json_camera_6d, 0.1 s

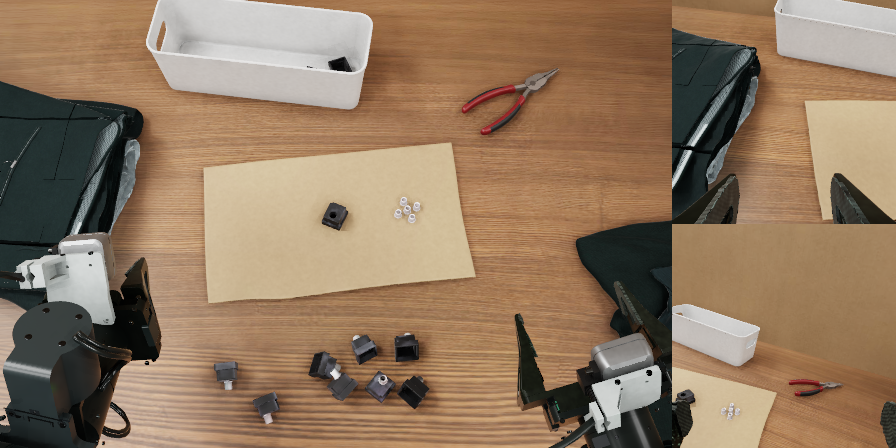R 207 78 711, -26 -89 37, 95 -30 -6, 92. L -213 48 792, 2 -63 78, 99 -8 -9, 45. Camera 910, -2 -42 -91
{"right": {"position": [0.207, 0.078, 0.711], "rotation": [-0.165, -0.339, -0.926, 0.951, -0.305, -0.058], "gripper": 0.092}, "left": {"position": [-0.213, 0.048, 0.792], "rotation": [-0.122, -0.774, -0.621, 0.992, -0.082, -0.093], "gripper": 0.045}}

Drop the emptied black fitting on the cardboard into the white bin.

{"right": {"position": [0.207, 0.078, 0.711], "rotation": [-0.165, -0.339, -0.926, 0.951, -0.305, -0.058], "gripper": 0.092}, "left": {"position": [-0.190, 0.014, 0.789], "rotation": [-0.069, -0.852, -0.519, 0.997, -0.068, -0.020], "gripper": 0.045}}
